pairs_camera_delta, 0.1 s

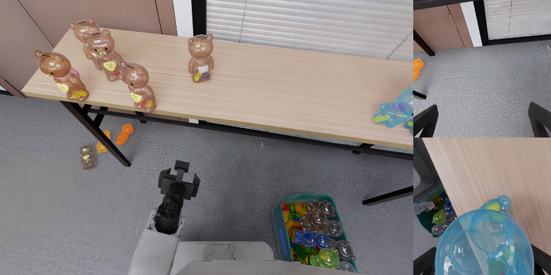R 584 -97 562, -22 43 87, 50 -72 48, 89. L -89 132 742, 7 -41 91, 97 23 3, 89. Base. Camera 1321, 0 -48 -88

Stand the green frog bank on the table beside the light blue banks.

R: position x=+0 y=+1 z=-3 rotation rx=-0.5 ry=-0.3 rz=+0.0 grip=+1 | L: position x=+0 y=+0 z=+0 grip=-1 | base forward=+0 left=+0 turn_left=+0.0
